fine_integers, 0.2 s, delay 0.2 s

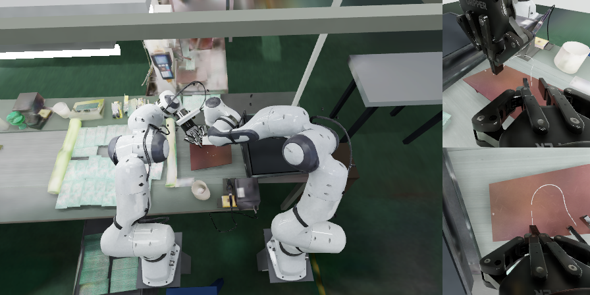R 523 18 116, 0 -1 -100, 1 100 -1, 0. L 517 97 113, -69 -55 -47, -63 78 0, 23. Camera -132 3 1217, 49 -1 -87, -4 -100 -1
52330,1807,11569,-227,-31388,83,18,51747,9652,11303,6976,-19662,4163,2334

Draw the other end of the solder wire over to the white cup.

52320,1806,11566,-224,-31389,84,13,50907,9062,10759,6913,-19653,4150,2327
